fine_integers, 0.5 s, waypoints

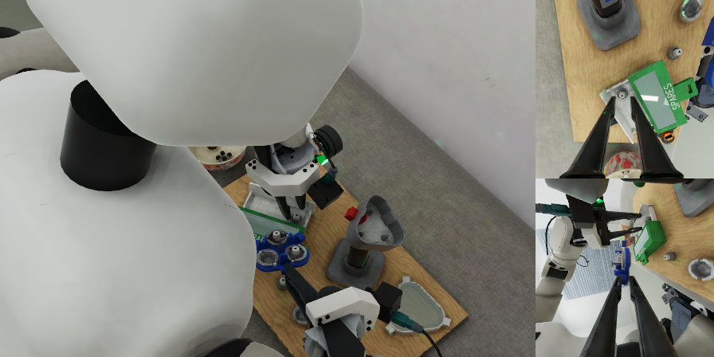R 183 -12 114, 22 94 -25, -13 -23 -97, 7. L 274 91 47, 0 -26 -97, -100 -4 1, 18. Camera -46 -261 819, 34 44 -83, 79 -61 0
18326,-1197,11370,-18067,2736,-1098,734,27374,9128,4654,21190,-20441,2722,1768

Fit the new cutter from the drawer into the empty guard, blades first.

18312,-1190,11350,-18063,2730,-1100,0,27427,8842,2985,21159,-20490,2743,1694
